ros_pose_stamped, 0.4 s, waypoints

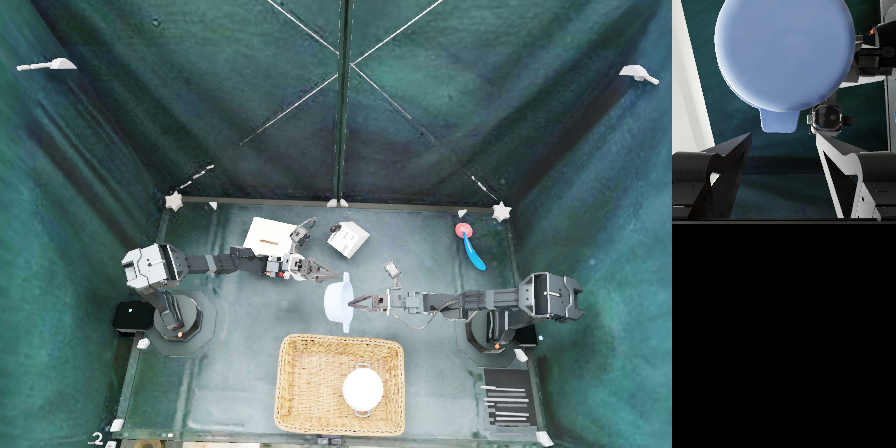R 24 -47 177, -1 99 -11, -17 10 98, 4. L 89 11 229, -16 -96 22, 16 -25 -96, 54. Camera -281 14 1317, 43 -1 -90, 4 -100 2
right_pose: {position: {x: 0.0242, y: -0.0472, z: 0.1767}, orientation: {x: -0.069, y: 0.740, z: 0.666, w: 0.054}}
right_gripper: {position: 0.0042}
left_pose: {position: {x: 0.0893, y: 0.0107, z: 0.2294}, orientation: {x: 0.114, y: 0.612, z: -0.782, w: 0.013}}
left_gripper: {position: 0.0544}

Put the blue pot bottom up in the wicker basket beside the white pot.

right_pose: {position: {x: 0.0240, y: -0.0466, z: 0.1778}, orientation: {x: -0.067, y: 0.741, z: 0.666, w: 0.054}}
right_gripper: {position: 0.0000}
left_pose: {position: {x: 0.0872, y: 0.0130, z: 0.2258}, orientation: {x: 0.127, y: 0.581, z: -0.804, w: 0.027}}
left_gripper: {position: 0.0547}
